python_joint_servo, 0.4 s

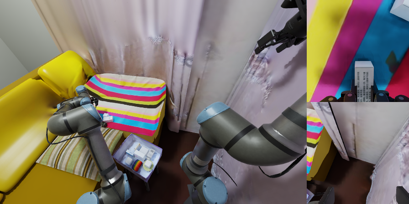R joints 24 -87 25 -39 -65 -63, 365 -525 729, 48 -1 -87, -2 -100 0, 87. L joints -66 -138 -67 -63 91 108, 758 506 23, 0 0 -100, -99 -12 0, 20. Camera -111 -17 977, 70 -5 -71, -10 -99 -3
right.servo_j([0.413, -1.522, 0.428, -0.674, -1.131, -1.104])
right.gripper.move(0.087)
left.servo_j([-1.149, -2.406, -1.177, -1.106, 1.586, 1.878])
left.gripper.move(0.020)

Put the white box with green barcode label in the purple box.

right.gripper.move(0.088)
left.servo_j([-1.162, -2.279, -1.268, -1.144, 1.586, 1.835])
